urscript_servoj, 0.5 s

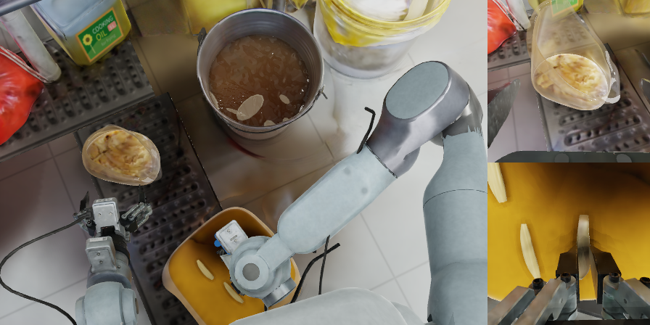R joints 9 72 -93 118 142 3 66, 192 -5 193, 3 1 -100, 36 -93 0, 11. L joints 91 -76 -29 -116 -9 29 2, 433 214 245, 83 -11 -55, -14 -99 -1, 101. Camera 107 37 1437, 25 -7 -97, -28 -96 0
servoj([0.1651, 1.2599, -1.6211, 2.0632, 2.4822, 0.0584, 1.1588]) # right
rq_move(227) # right
servoj([1.5903, -1.3294, -0.5090, -2.0215, -0.1651, 0.5120, 0.0325]) # left
rq_move(0) # left

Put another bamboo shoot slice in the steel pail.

servoj([0.2164, 1.2286, -1.5848, 2.1202, 2.5266, 0.0490, 1.1882]) # right
rq_move(255) # right
